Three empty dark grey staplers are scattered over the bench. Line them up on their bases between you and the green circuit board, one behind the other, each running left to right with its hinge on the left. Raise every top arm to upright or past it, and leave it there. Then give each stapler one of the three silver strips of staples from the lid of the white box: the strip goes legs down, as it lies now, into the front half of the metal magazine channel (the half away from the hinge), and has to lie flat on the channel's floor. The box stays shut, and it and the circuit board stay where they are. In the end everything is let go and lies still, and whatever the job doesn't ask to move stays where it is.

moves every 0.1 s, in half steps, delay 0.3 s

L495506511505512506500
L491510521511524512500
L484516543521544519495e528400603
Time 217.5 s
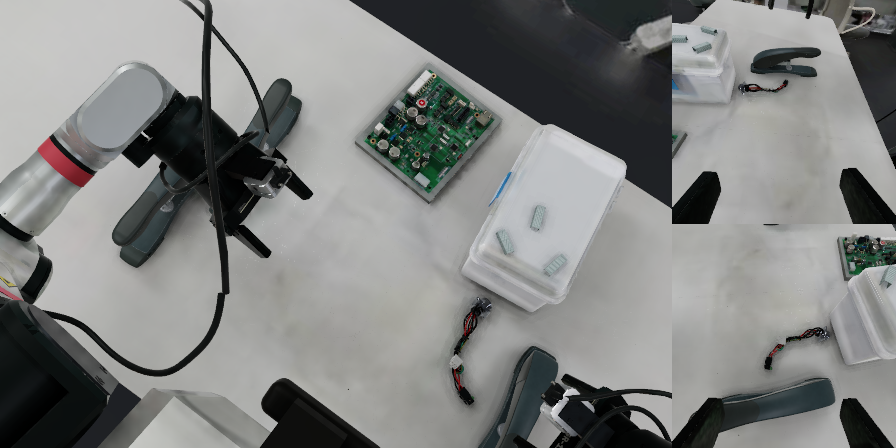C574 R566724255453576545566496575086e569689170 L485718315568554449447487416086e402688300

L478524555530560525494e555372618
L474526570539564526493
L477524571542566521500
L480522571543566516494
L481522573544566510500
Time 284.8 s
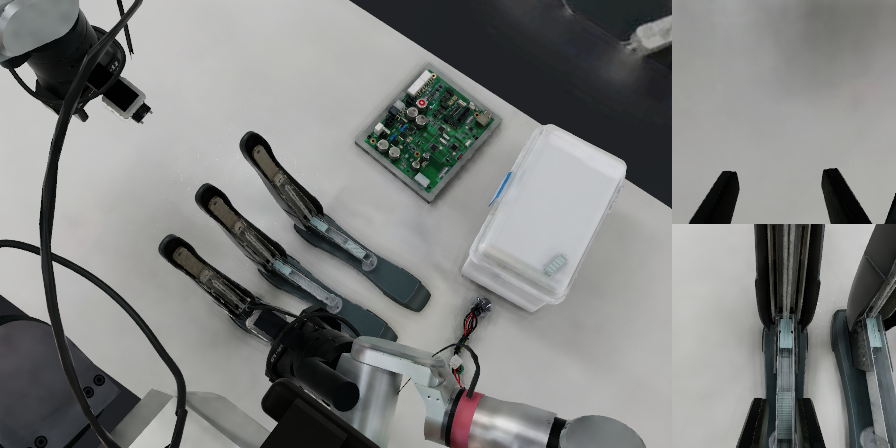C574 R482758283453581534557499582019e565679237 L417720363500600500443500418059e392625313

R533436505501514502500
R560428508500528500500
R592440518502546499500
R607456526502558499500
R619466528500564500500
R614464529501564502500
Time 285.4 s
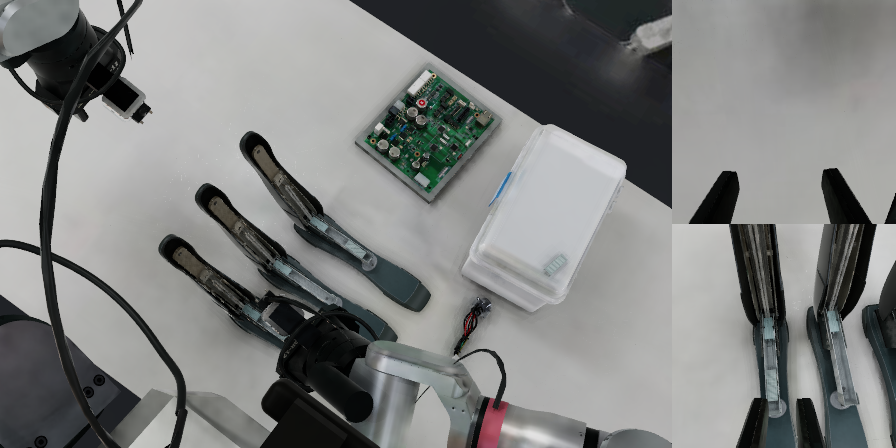C574 R490746283458582540568500573019e572674233 L417720363500600500443500418059e392625313

R616464528500564500500
R616464525500564500500
R617462526502562499500
R617464526502562499500
R616464528500564500505
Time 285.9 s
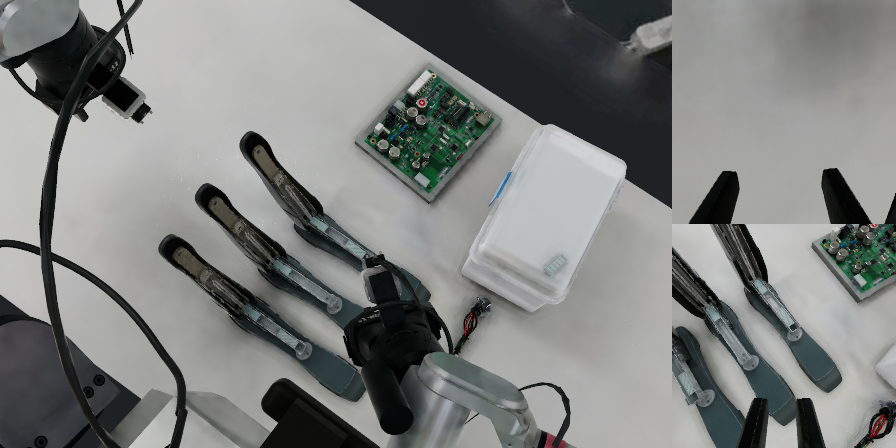C574 R519737290487582556597500523019e580672221 L417720363500600500443500418059e392625313

R617464526500564500505
R617460526502564499500
R617460526502564499500
R613462527502564499500
R609464528502562499500
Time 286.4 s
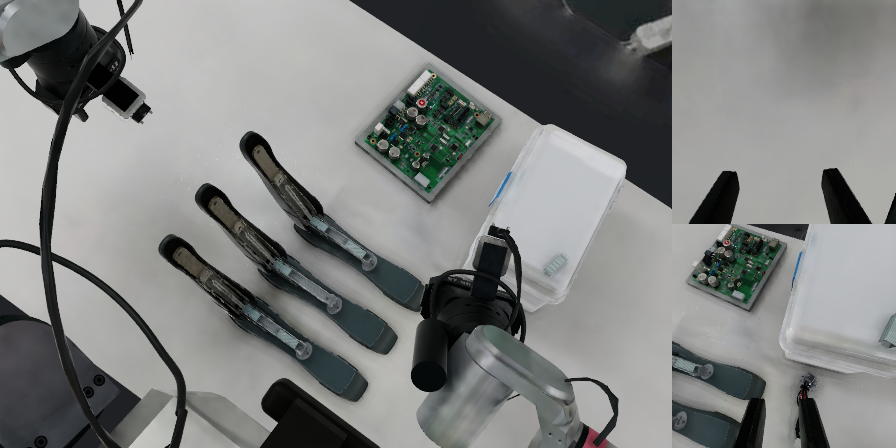C574 R549728296519582554594500466024e583669218 L417720363500600500443500418059e392625313

R571496523501538502500
R536526519501514502500
R510524507
R503508500
hold
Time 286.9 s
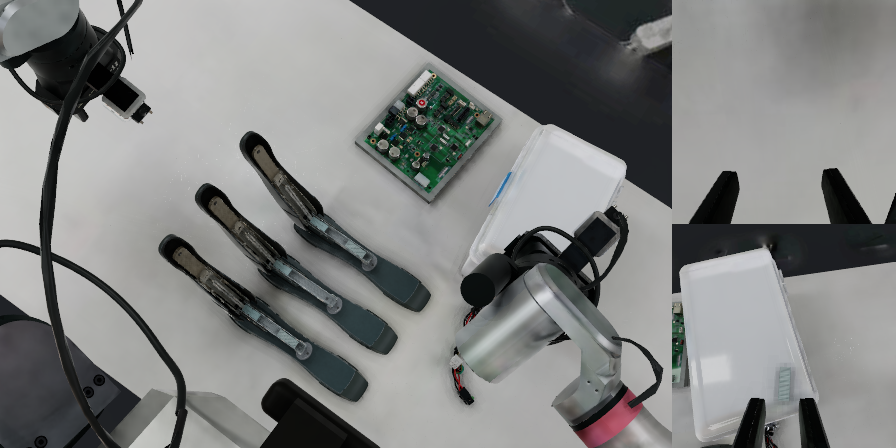C574 R574723302542582540568500427024e582667223 L417720363500600500443500418059e392625313

hold
R506510508500504500500
R515520514500506500500
R514522512
R510522507500504500500
R505522504
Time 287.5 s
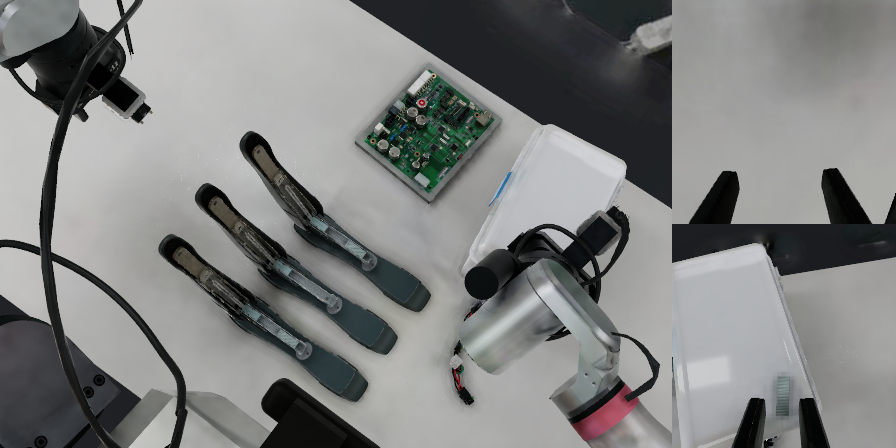C574 R576727304543582538567500425024e581669223 L417720363500600500443500418059e392625313

R501520502
R500510500
R499504498
R500500500500500500476
R500500500500500500476
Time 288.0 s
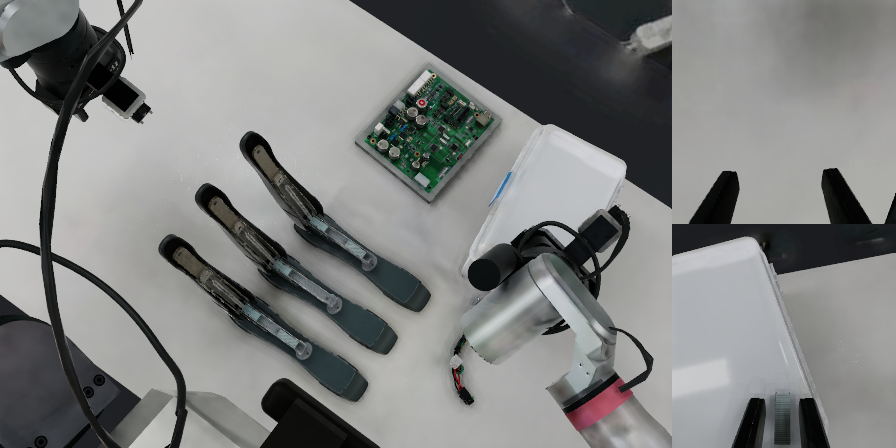C574 R578732305543582537565500424024e579671225 L417720363500600500443500418059e392625313

R500500500500500500488
R500500500500500500490
R500500500500500500490
R500500500500500500490
hold
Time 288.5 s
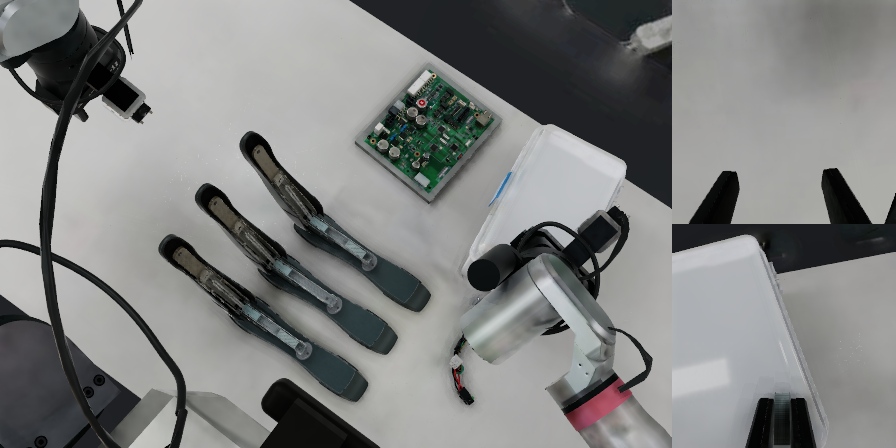C574 R578732305543582537565500424010e579671225 L417720363500600500443500418059e392625313

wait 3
R494470499
R492442499
R454458501502470499490
R416496499502440499490
R393526491500430500490
R394530490500432500490
R390532488500432500490
R391530489500432500490
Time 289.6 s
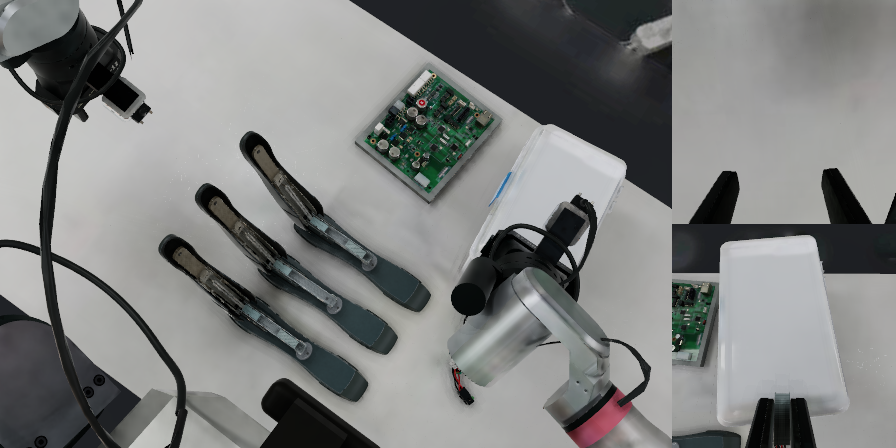C574 R564727305531582548584500446010e581668223 L417720363500600500443500418059e392625313

R391530489499432498490
R390530491500432500490
R384528492501430502490e485510523
R388530492500432500490
R387528493498432501490
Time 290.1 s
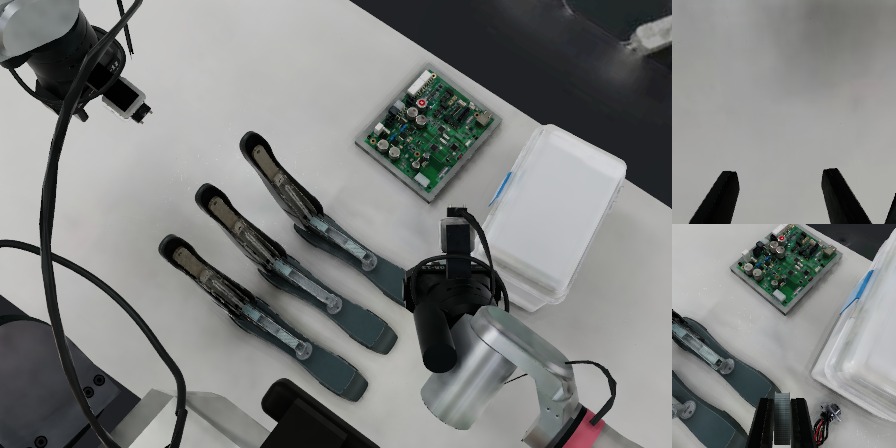C574 R535735303496582558600500507010e581670222 L417720363500600500443500418059e392625313

R387528493500432500490
R393528495500436500490
R398528492500438500490
R438536500502462499490
R474548501499484498490
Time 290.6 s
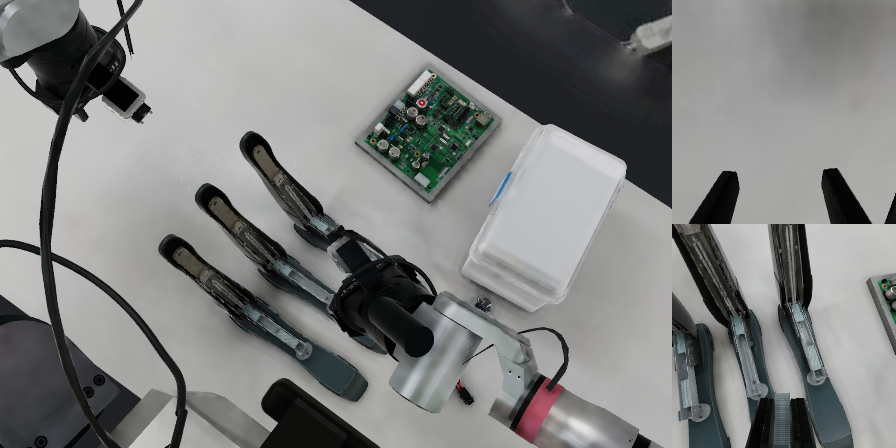C574 R505742300462582544576500565010e575670232 L417720363500600500443500418059e392625313

R494546499
R496536498
R499520498
R499506498
hold
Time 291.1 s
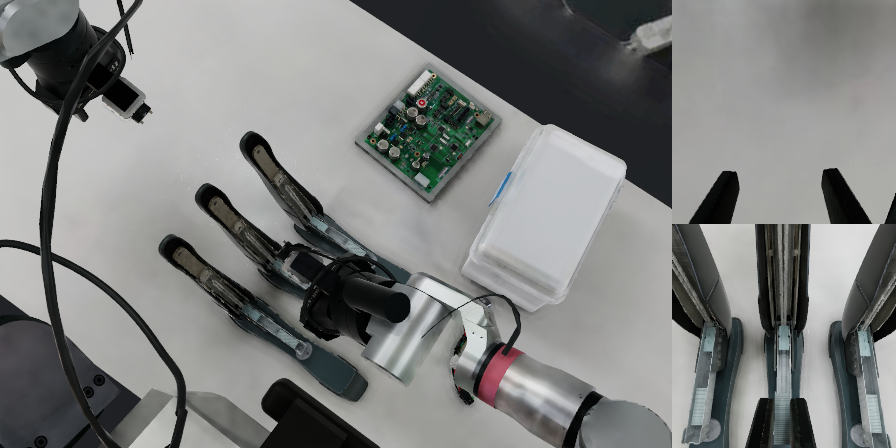C574 R494752300453582533557500582010e567670242 L417720363500600500443500418059e392625313

hold
R497504502
R496508505
R497512502
R499512498
R499510498
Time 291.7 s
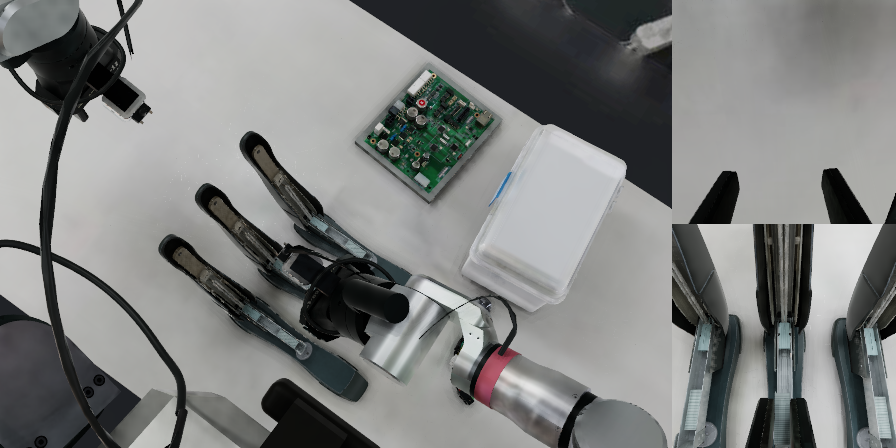C574 R494754300453582533557500582010e566672242 L417720363500600500443500418059e392625313

R500506500
R500506500
R500506500
R499506498
R499504498
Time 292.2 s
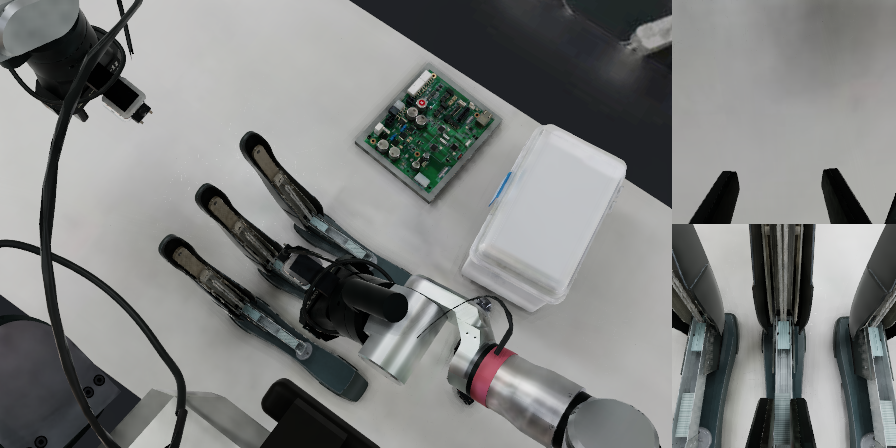C574 R494756300453582533557500582010e565673242 L417720363500600500443500418059e392625313

R499504498
R499504498
R499506498
R499506498
R499504498
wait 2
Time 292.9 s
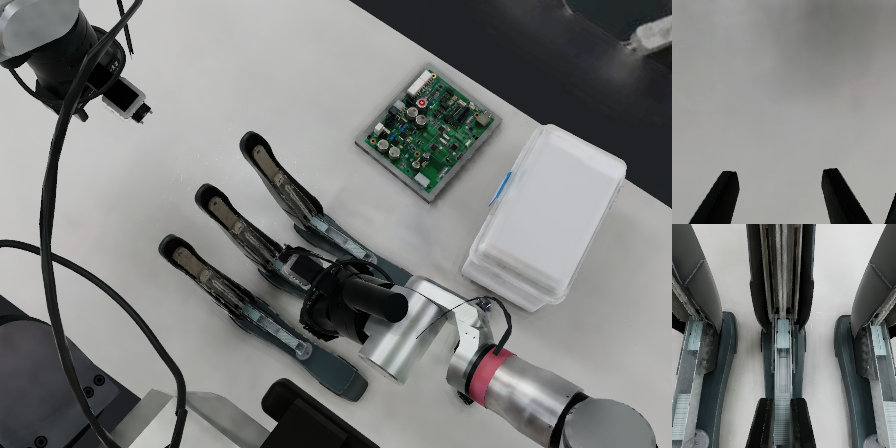C574 R494757300453582533558500582010e564674242 L417720363500600500443500418059e392625313

hold
R500502500500500500514
R500500500500500500510
R500500500500500500507
hold
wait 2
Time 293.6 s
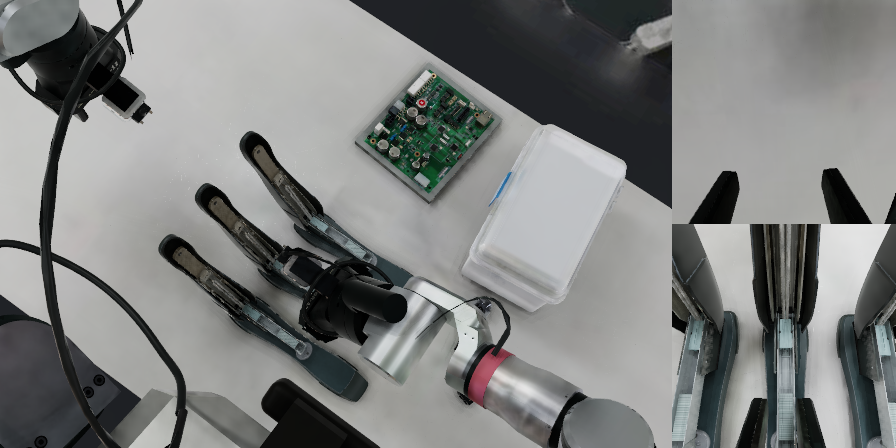C574 R493758300453582533557500582020e564674242 L417720363500600500443500418059e392625313

R503478500
R506456498
R525424490
R544406476
R563404464
R573408457
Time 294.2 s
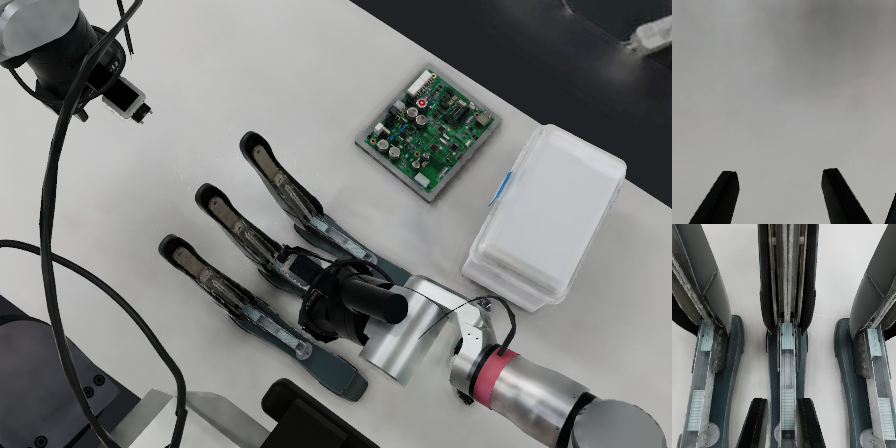C574 R494752299453582532557501582020e567670241 L417720363500600500443500418059e392625313

R563430464
R547446476
R522472486
R509488499
hold
